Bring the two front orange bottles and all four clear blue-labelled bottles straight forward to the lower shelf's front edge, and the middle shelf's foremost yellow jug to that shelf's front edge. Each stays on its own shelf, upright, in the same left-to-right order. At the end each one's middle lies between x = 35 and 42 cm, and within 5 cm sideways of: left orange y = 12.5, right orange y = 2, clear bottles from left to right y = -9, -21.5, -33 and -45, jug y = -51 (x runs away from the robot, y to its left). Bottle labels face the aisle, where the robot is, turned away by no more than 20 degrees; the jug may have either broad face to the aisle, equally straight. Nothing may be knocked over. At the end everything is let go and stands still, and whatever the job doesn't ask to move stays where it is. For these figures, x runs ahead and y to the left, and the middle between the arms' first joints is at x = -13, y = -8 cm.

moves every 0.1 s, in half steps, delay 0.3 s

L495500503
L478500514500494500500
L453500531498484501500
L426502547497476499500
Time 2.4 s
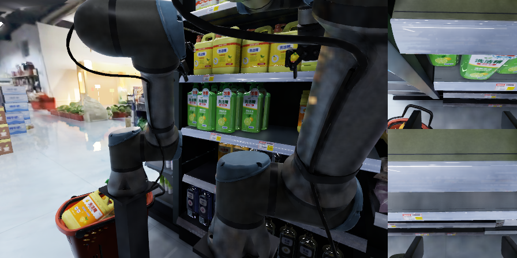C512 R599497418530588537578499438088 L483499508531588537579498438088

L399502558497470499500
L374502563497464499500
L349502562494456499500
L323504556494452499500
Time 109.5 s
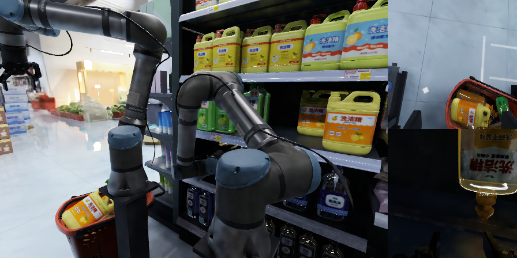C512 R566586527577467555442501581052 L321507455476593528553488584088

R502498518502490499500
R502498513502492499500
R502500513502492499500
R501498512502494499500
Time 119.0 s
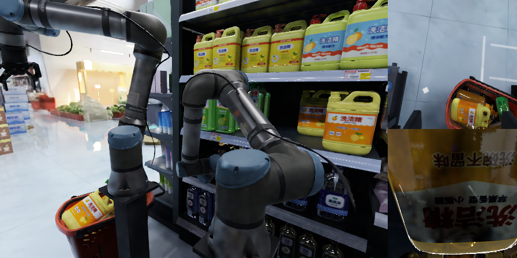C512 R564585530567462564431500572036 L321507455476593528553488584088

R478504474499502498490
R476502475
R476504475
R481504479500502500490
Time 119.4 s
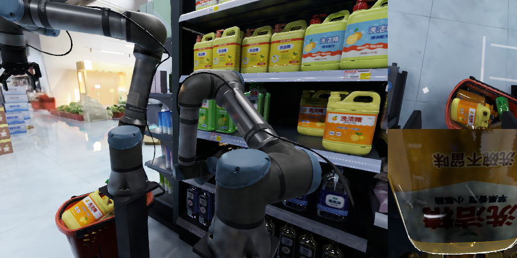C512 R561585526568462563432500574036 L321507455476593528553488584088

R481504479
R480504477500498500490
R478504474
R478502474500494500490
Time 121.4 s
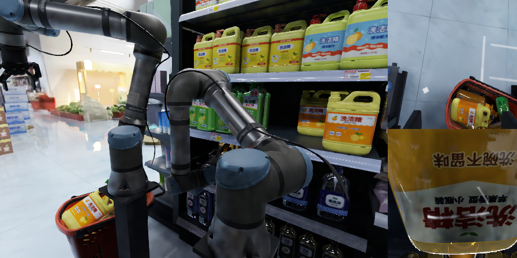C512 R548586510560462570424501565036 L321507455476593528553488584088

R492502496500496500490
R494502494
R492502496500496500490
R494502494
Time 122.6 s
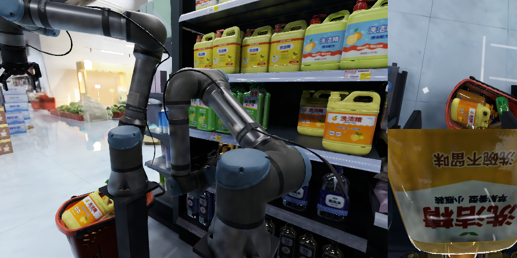C512 R546586508556462573421500561036 L321507455476593528553488584088

R496502498
R497504499
hold
hold
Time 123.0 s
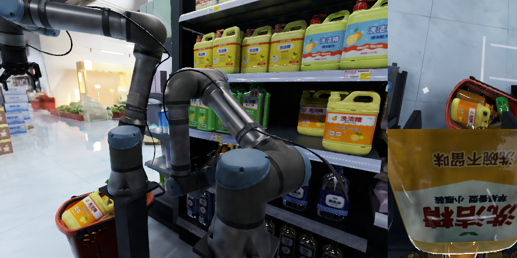C512 R545586507555462574420500560036 L321507455476593528553488584088

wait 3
R500502500500500500516
R500502500500500500516
R492502491498504501516
R483502485498508501512
R482504483498508501500
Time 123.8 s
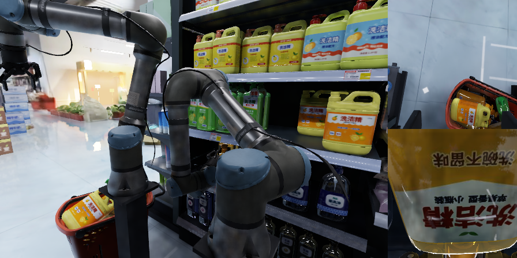C512 R545586507555462574420500559040 L321507455476593528553488584088

R479504487
R474502491498498501500
R473502492
R472502497497490499500
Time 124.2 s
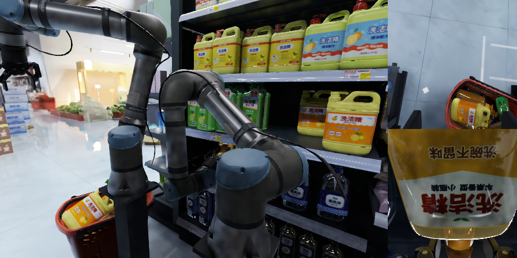C512 R542586505558462572422499563052 L321507455476593528553488584088

R471500503498486501500
R467498505498482501500
R474498505498486501500
R475498509498484501500
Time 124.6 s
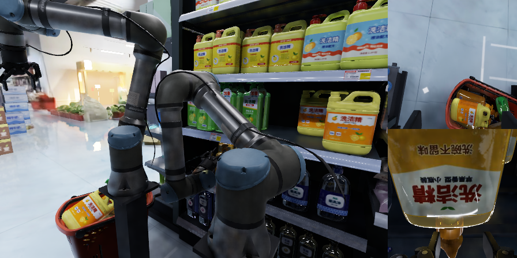C512 R536587504554464576419500558052 L321507455476593528553488584088

R474498515498482501500
R472496519498480501500
R473496518498482501500
R483498511498488501500
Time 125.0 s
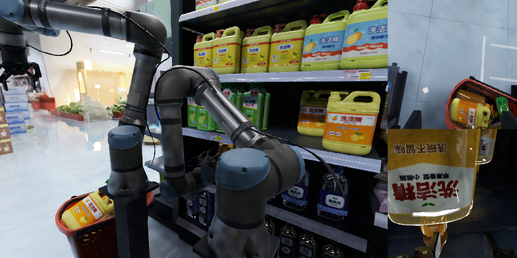C512 R530586506545465582412500548052 L321507455476593528553488584088

R486498514498490501500
R487498521498490501500
R483496528498488501500
R483496528498488501500
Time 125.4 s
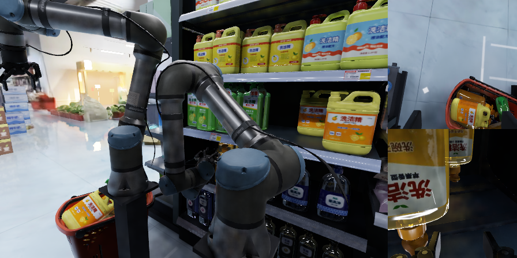C512 R527586509538466586409500541052 L321507455476593528553488584088

R487496523498492501500
R489496524498494501500
R490496528497496502500
R490496531
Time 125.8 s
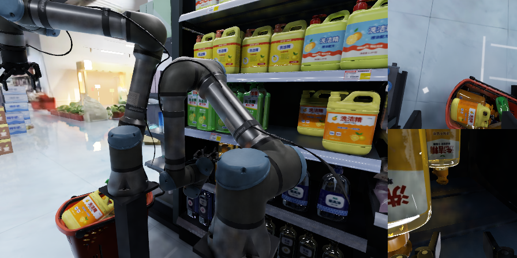C512 R524586513532468589406500534052 L321507455476593528553488584088

R490496531497496502500
R491496530
R496496522
R498496523
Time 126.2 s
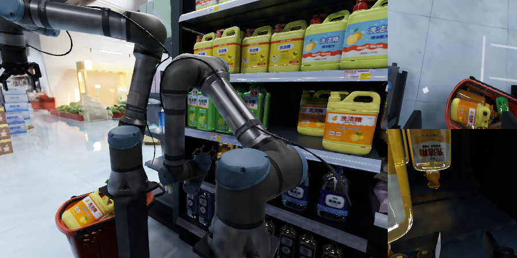C512 R522586519530470590405500532052 L321507455476593528553488584088

R498498526498500501500
R498498533497502499500
R498496533
R499496532498504501500
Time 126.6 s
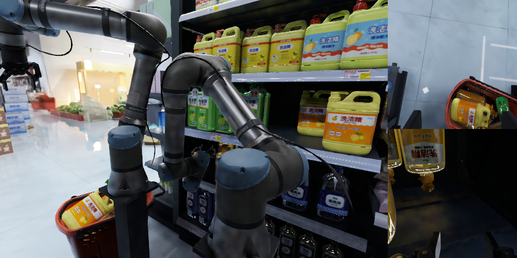C512 R520585524529471591405500531052 L321507455476593528553488584088

R502498532498506501500
R505498533498510501500
R508498533500512500500
R508500530500512500500
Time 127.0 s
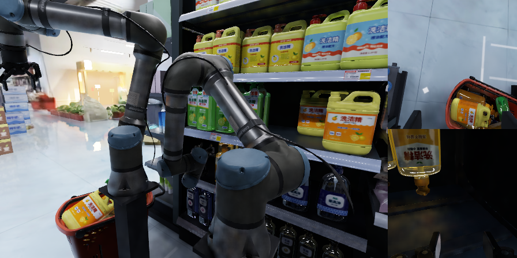C512 R520585529531472591405500532052 L321507455476593528553488584088

R506502520500508500500
R511502519500512500500
R514502522500518500500
R517502529502522499500
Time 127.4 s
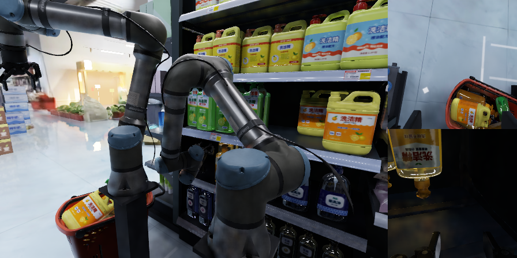C512 R521584535538472588408500539052 L321507455476593528553488584088

R517502525502520499500
R518504524502520499500
R523504523502524499500
R524506525502526499500
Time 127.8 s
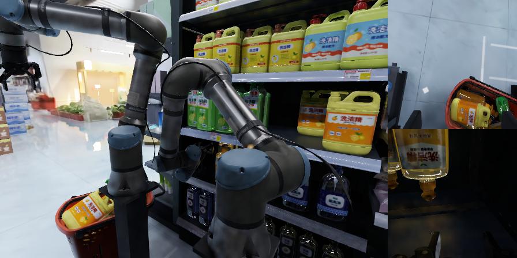C512 R523585539547471583413500549052 L321507455476593528553488584088

R519504518501520497500
R521504517501520497500
R524504518501524497500
R526506521502528499500
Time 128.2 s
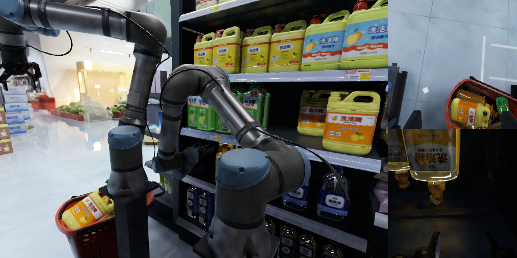C512 R527585543559470575422500562052 L321507455476593528553488584088

R528508520502526499500
R528506520503524498500
R527506518502522496500
R518504512501516497500
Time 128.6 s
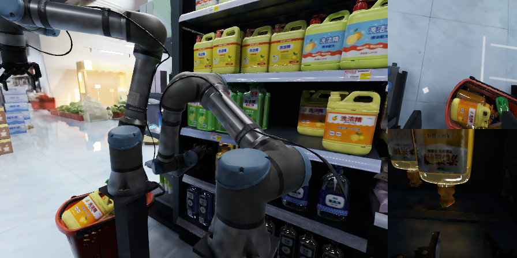C512 R530585546569468565431500572052 L321507455476593528553488584088

R517504511499512498500
R518504512500510500500
R522504514500510500500
R519504511502510499500
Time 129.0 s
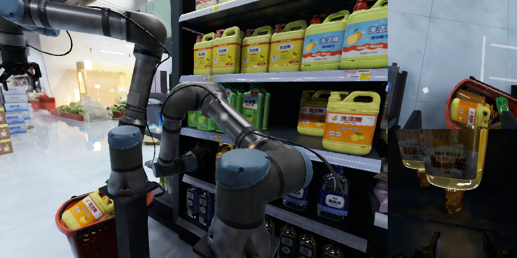C512 R534586549575466556440500580052 L321507455476593528553488584088

R517502511502510499500
R516504509502510499500
R514502510499508498500
R513502508
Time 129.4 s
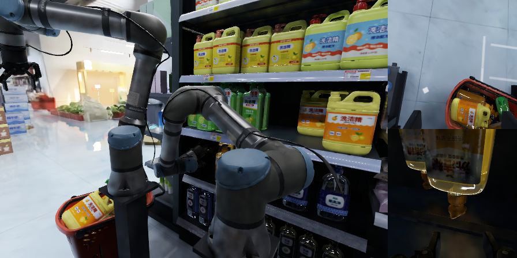C512 R537586552579465551445500584052 L321507455476593528553488584088

R512502507
R512502507
R510500508500502500500
R509500506
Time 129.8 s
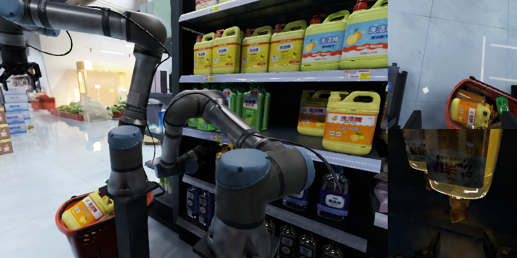C512 R539586553580465549447501585052 L321507455476593528553488584088

R508500504
R508502504502502499500
R508500504
R508500504
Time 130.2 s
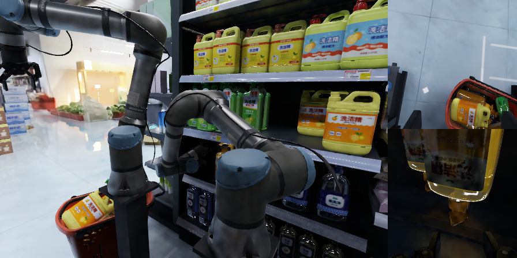C512 R540586554580465549448501585052 L321507455476593528553488584088

R507500503
R507500503
R507500503
R508498504500502500500
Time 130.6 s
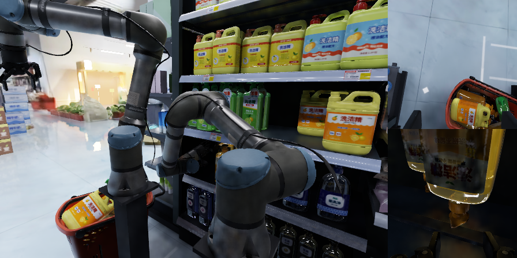C512 R541586555580464548449500586052 L321507455476593528553488584088

R506498506
R506500506
R507502503
R507502503
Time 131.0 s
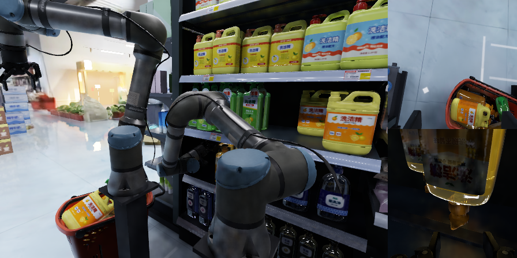C512 R541586556580464548449500586052 L321507455476593528553488584088

R507502503
R504500502
hold
hold
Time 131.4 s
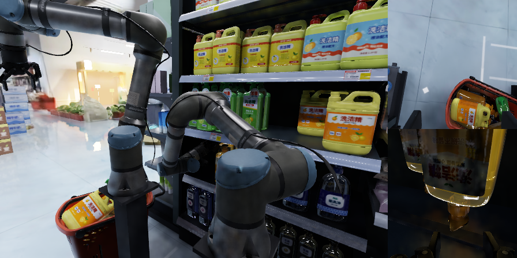C512 R542586556580464548449500586052 L321507455476593528553488584088

hold
R513500506500502500500
R523500513
R530502516
R528502517
R527500515
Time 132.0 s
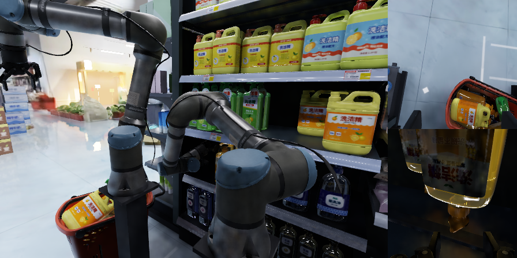C512 R544586557581464547450500587052 L321507455476593528553488584088

R524498515
R516498509
R516498509500502500500
R516498509
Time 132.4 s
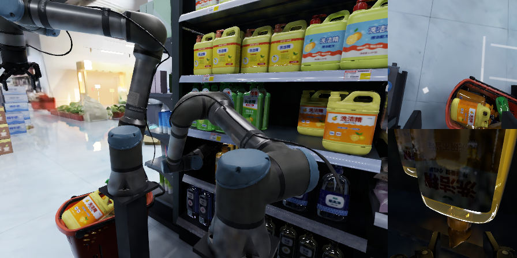C512 R550587560581464547450501587052 L321507455476593528553488584088

R519498511
R516502509
R516500509
R513500508
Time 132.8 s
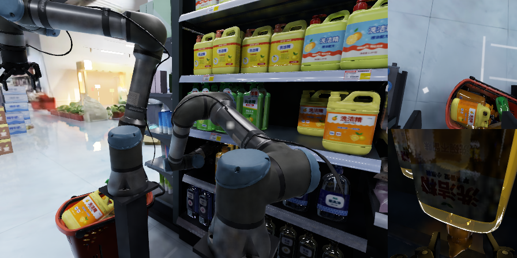C512 R552586562581464546451501587052 L321507455476593528553488584088

R512500507
R511500505
R511502505
R511500505
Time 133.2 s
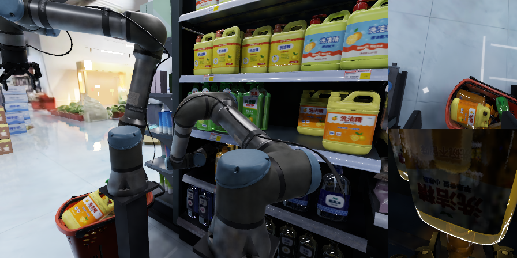C512 R554586563581464546451501587052 L321507455476593528553488584088

R508500504
R507500503
R507500503
R507500503
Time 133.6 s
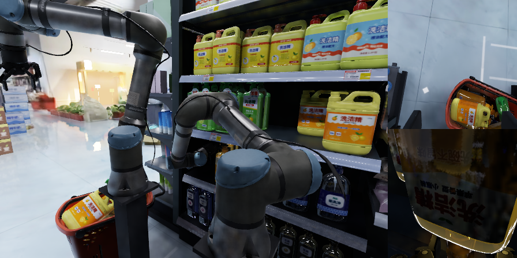C512 R556586564581465546451501587052 L321507455476593528553488584088

R505500504
R505500504
R505500504
R507502503
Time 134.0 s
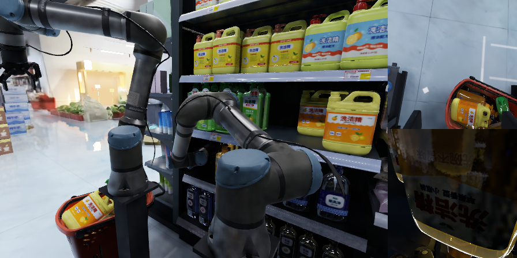C512 R557586565581464546451501587052 L321507455476593528553488584088

R504502502
R503502501500500500460
R503500501500500500460
R503500501500500500460
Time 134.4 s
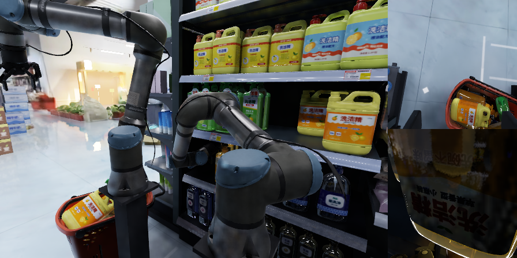C512 R558586565581464546451501587052 L321507455476593528553488584088

R503504501500502500462
R502504499500502500463
R502504499500500500464
R502504499
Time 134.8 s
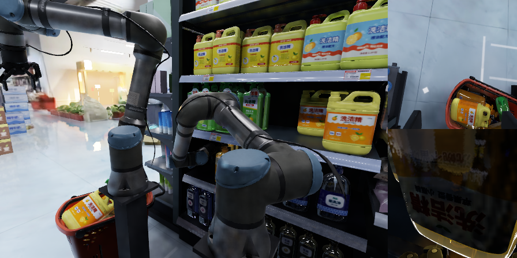C512 R558586565581464546451500587037 L321507455476593528553488584088

R502504499
R502504499
R502504499
R502500499
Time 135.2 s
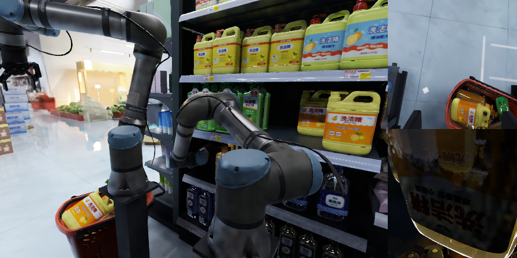C512 R558586565581464546451499587036 L321507455476593528553488584088

R502494499
R502494499
R500494500
R500496500
R500496500
R500496500
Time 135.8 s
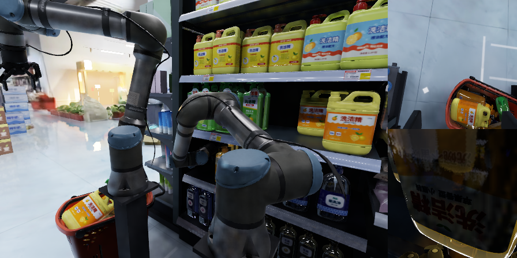C512 R558586565581464546451500587036 L321507455476593528553488584088

R500496500
R500496500
R500496500
R492496491500502500490
R485498481
R479502476500504500490
R478502474
R478504474500504500490
R481508479
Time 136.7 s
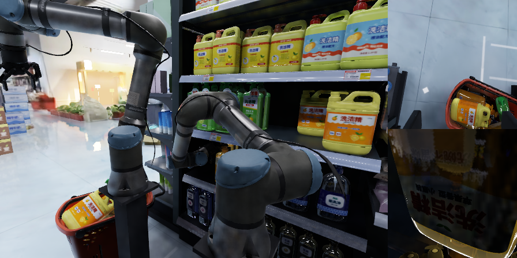C512 R556585562582464545452500588036 L321507455476593528553488584088

R481502482
R481506479499502498490
R478504474
R478504474500504500490
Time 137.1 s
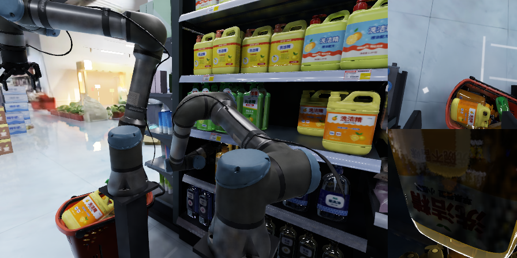C512 R553585558583464543454500589036 L321507455476593528553488584088

R478506474
R482504481
R482504481499502498490
R481502479
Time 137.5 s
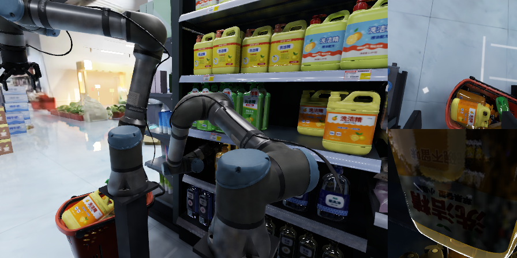C512 R549585553584464541456500590036 L321507455476593528553488584088

R478504474500504500490
R478504474
R478506474
R482504481499502498490
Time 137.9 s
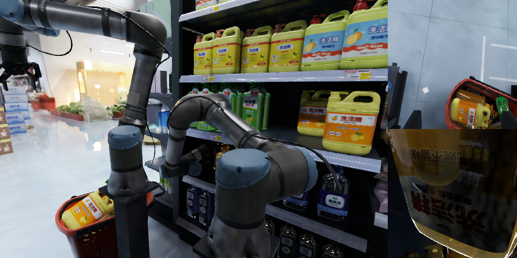C512 R546585550584464540457500590036 L321507455476593528553488584088

R484504479
R481504479499504498490
R478502474
R478504474500504500490
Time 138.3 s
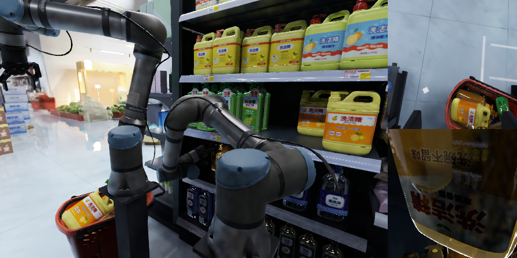C512 R543585545585464538459500591036 L321507455476593528553488584088

R478502474
R481504479
R481502479499502498490
R480504477
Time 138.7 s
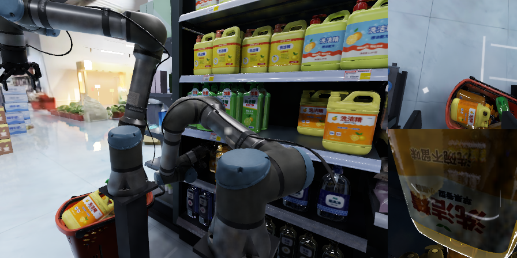C512 R540585541586464537461500592036 L321507455476593528553488584088

R477504472499504498490
R478504474
R479504476500504500490
R481502479
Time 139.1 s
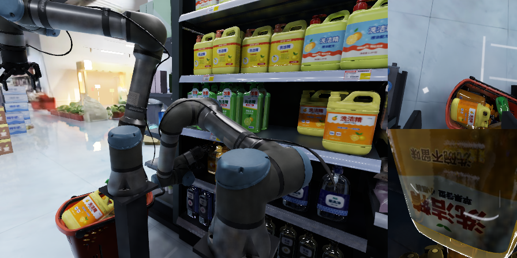C512 R537585537586464536462500592036 L321507455476593528553488584088

R482504481499504498490
R485504481
R484506484
R487504484500502500490
